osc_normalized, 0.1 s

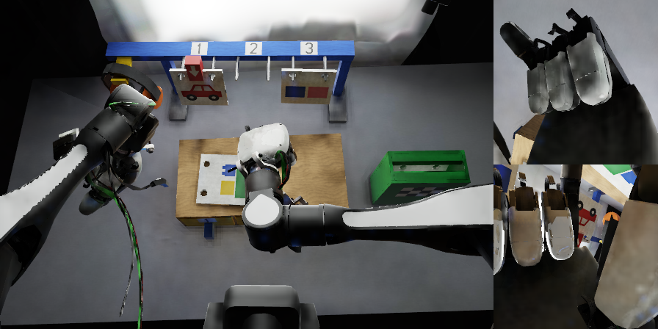R 399 7 120, 1 35 -94, -100 7 1, 47, tips 39 111 70, 42 38 76, 26 76 4, 40 74 -8, 53 73 -26. L 333 343 154, -96 11 -26, 28 26 -92, 20, tips 37 -96 70, 36 -50 71, 20 -73 12, 33 -72 -2, 47 -71 -16. Camera 145 -4 862, 35 6 -93, -1 -100 -7

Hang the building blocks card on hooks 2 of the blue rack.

[0.000, 0.003, -0.032, 0.000, 0.000, 0.000, -0.10, 0.000, 0.000, 0.000, 0.000, 0.000, 0.000, 0.000, 0.000, 0.000, 0.000, 0.000, 0.000, 0.000, 0.000, 0.000, -0.001, -0.017, -0.011, -0.030, -0.017, 0.110, 0.47, 0.000, 0.000, 0.000, 0.000, 0.000, 0.000, 0.000, 0.000, 0.000, 0.000, 0.000, 0.000, 0.000, 0.000, 0.000]
